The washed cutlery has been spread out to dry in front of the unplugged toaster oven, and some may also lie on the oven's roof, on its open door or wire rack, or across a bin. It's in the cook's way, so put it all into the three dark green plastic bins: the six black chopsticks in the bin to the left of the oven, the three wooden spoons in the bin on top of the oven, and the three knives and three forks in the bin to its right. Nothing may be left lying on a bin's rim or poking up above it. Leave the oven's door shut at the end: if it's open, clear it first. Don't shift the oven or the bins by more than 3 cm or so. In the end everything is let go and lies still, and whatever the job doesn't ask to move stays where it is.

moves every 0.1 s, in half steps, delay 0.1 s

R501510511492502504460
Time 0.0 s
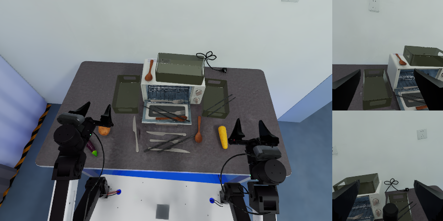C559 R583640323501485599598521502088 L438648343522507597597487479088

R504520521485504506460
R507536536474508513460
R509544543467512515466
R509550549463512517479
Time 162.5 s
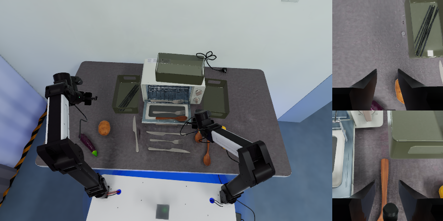C559 R559727365511578562599499484036 L403689374503588548600499496034

R494532511
R497524510
R501522508
R501520508
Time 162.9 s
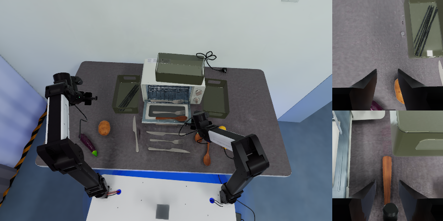C559 R559732367511578562599499484036 L403689374504588548600498496034

R499518507
R499516504
R499516504
R499518504
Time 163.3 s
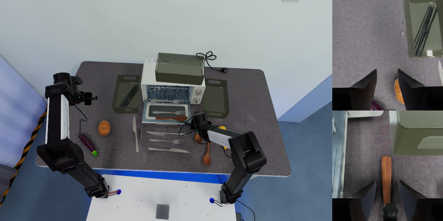C559 R559734368511578562599499483036 L403689374504588548600498496034

R497514503
R496508499
R497508495
R498508496
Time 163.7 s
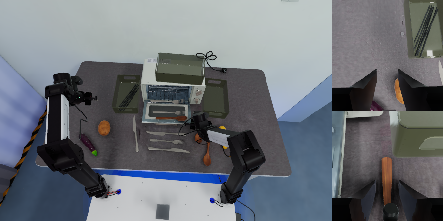C559 R559735369511577563598500483036 L403689374504588548600498496034

R498508496
R497508495
R497508495
R498508496
R498508496
R497508495
R497508495
R497508495
R498508496
R498508496494496501464
R497508495494496501464
R499508494496498499477
R502508494497500497487
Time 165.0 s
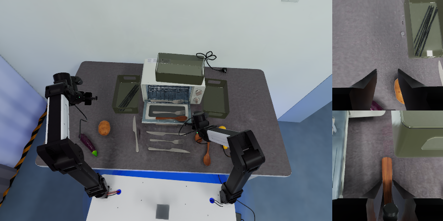C559 R559735369510577563599500484014 L403689374504588548600498496034

R502508494497500497487
R502506494497500497487
R500492490
R500478484
R499444473
R497416469
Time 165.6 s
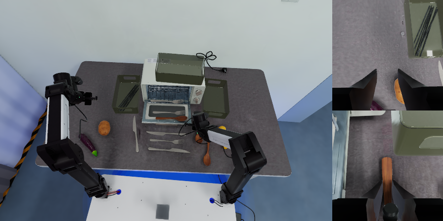C559 R559732367510578562599499484014 L403689374504588548600498496034

R498440480
R500480490
R504504493
hold
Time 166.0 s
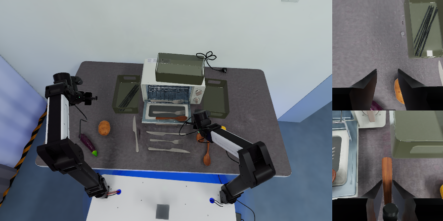C559 R558723364510578562599499484014 L403689374504588548600498496034

hold
hold
R496484502502498501490
R491470505503496500490
R478438518512488502490
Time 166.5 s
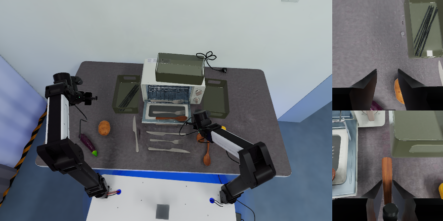C559 R558722363510578562599499484014 L403689374504588548600498496034

R469414526517480501490
R462400534523474503490
R459400534524470502490
R460402537526468503490
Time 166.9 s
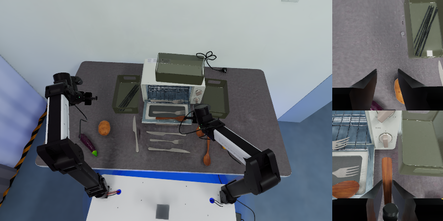C559 R552705369501569572600502497014 L403689374504588548600498496034

R458398538529466503490
R459396541532466503490
R460396542532466503490
R462398544532464503490
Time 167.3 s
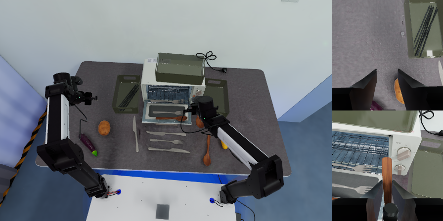C559 R546689376487557581599503514014 L403689374504588548600498496034

R462398544532464503490
R462406546530466501490
R465410549528468500490
R468416552526470500490
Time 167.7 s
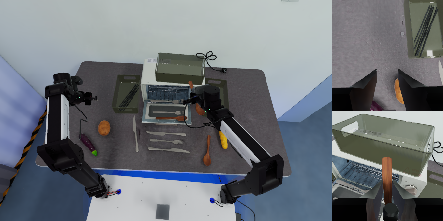C559 R541671385470541586594500533014 L403689374504588548600498496034

R471422554526472500490
R474430554523474501490
R477436553521476499490
R480440553517478498490
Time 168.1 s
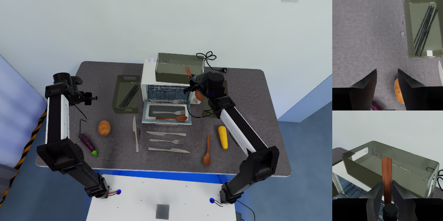C559 R536656398455528585588495548014 L403689374504588548600498496034

R481446554514478499490
R484454554513480497490
R484460554510482498490
R484464557508482496490
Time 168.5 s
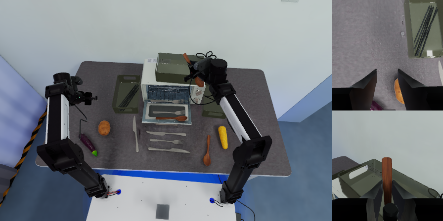C559 R534646409447521582582490556014 L403689374504588548600498496034

R486468558507482498490
R488484562506484499490
R487498564503484500490
R483528553496484502490
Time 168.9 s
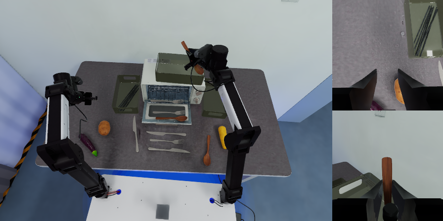C559 R532640422440515579578487562014 L403689374504588548600498496034

R481556542489486504490
R478572526484488507490
R479576516481490508490
R480566509481492508490
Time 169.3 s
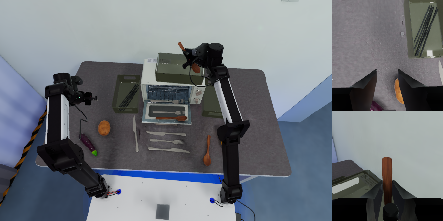C559 R529652428435521573574495567014 L403689374504588548600498496034

R482556506481492508490
R482552503482494506490
R487534500487494503490
R487526500490494502490
